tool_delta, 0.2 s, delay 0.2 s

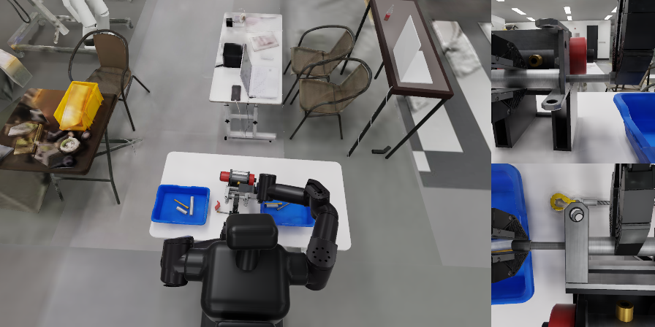R 112 1465 590, 0 99 16, 12 -16 98, 15. L -24 1474 602, 10 22 97, -3 98 -21, 24. Camera 1605, 2 87 49, 100 -2 0

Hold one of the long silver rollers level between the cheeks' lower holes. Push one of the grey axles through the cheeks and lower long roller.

R515500498500501500485 L500500500500500500498
